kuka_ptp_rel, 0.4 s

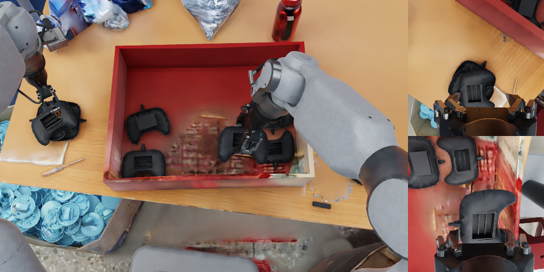R joints -100 -72 54 93 -95 10 56, 451 -75 170, -10 29 -95, -99 -9 7, 68. L joints 102 70 -25 -77 -87 26 61, 493 405 153, -9 4 -99, -77 -63 5, 85. Camera 117 -37 1135, 33 4 -94, 13 -99 0

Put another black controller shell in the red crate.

R: PTP_REL {A1 -4.06, A2 -1.68, A3 3.65, A4 -2.38, A5 -2.71, A6 0.39, A7 1.74}
R: GRIP(43.9)
L: PTP_REL {A1 2.68, A2 -0.38, A3 1.09, A4 2.79, A5 -0.89, A6 -0.58, A7 0.20}
L: GRIP(85.3)
